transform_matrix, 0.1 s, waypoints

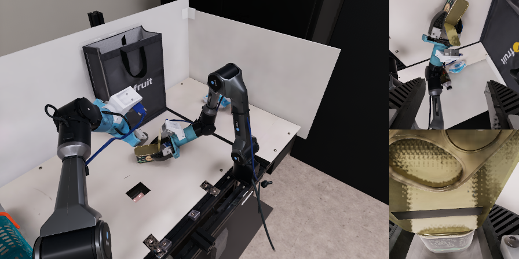R 322 -123 35, 55 72 -41, 79 -61 -1, 53. L 230 6 310, 25 -68 -69, 93 -3 37, 75. Camera -284 332 804, 49 -57 -66, -76 -65 0
right matrix: 0.261 0.792 0.552 0.322 0.319 -0.611 0.725 -0.123 0.911 -0.013 -0.412 0.035; gripper: 0.053
left matrix: 0.272 0.929 0.250 0.230 0.730 -0.030 -0.683 0.006 -0.627 0.368 -0.687 0.310; gripper: 0.075

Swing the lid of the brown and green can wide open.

right matrix: 0.250 0.800 0.545 0.319 0.318 -0.600 0.734 -0.122 0.914 -0.010 -0.405 0.036; gripper: 0.012
left matrix: 0.273 0.928 0.252 0.230 0.725 -0.026 -0.688 0.006 -0.632 0.371 -0.681 0.310; gripper: 0.076
